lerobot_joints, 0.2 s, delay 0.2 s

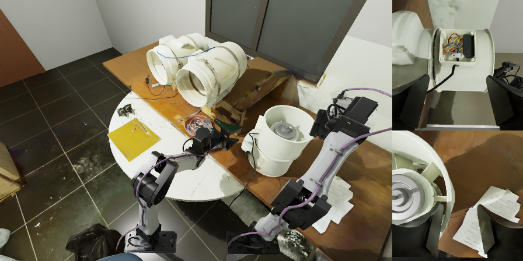R joints -43 94 108 -56 -15 -14, 328 -467 327, 70 -31 -64, -39 -92 1, 53. L joints -34 108 61 47 19 -90, 397 -161 238, 60 -80 -1, 0 -1 100, 87. Camera -125 6 889, 64 2 -77, 2 -100 -2
{"right_j1.pos": -42.8, "right_j2.pos": 93.5, "right_j3.pos": 108.2, "right_j4.pos": -56.2, "right_j5.pos": -14.8, "right_j6.pos": -13.5, "right_grip.pos": 60, "left_j1.pos": -33.7, "left_j2.pos": 108.0, "left_j3.pos": 60.7, "left_j4.pos": 47.0, "left_j5.pos": 19.3, "left_j6.pos": -89.8, "left_grip.pos": 100}

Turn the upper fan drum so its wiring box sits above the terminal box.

{"right_j1.pos": -42.3, "right_j2.pos": 90.3, "right_j3.pos": 111.1, "right_j4.pos": -56.5, "right_j5.pos": -17.8, "right_j6.pos": -14.3, "right_grip.pos": 60, "left_j1.pos": -33.7, "left_j2.pos": 108.4, "left_j3.pos": 60.8, "left_j4.pos": 46.6, "left_j5.pos": 19.2, "left_j6.pos": -90.2, "left_grip.pos": 100}
